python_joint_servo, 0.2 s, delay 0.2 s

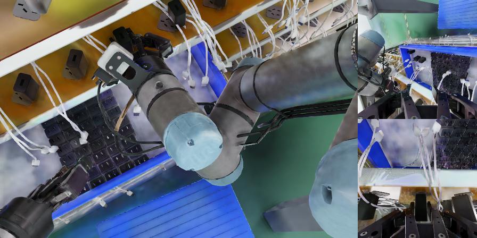R joints 121 -60 129 -217 -117 17, 512 -77 39, 88 0 -47, 0 100 0, 31. L joints 27 -96 157 -202 -84 -58, 329 102 64, 44 -64 -63, 19 75 -63, 49. Camera 151 3 753, 23 -13 -96, -49 -87 0
right.servo_j([2.114, -1.054, 2.257, -3.785, -2.043, 0.291])
right.gripper.move(0.031)
left.servo_j([0.465, -1.668, 2.740, -3.523, -1.473, -1.020])
left.gripper.move(0.049)

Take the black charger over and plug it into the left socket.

right.servo_j([2.197, -1.231, 2.353, -3.670, -2.112, 0.343])
right.gripper.move(0.045)
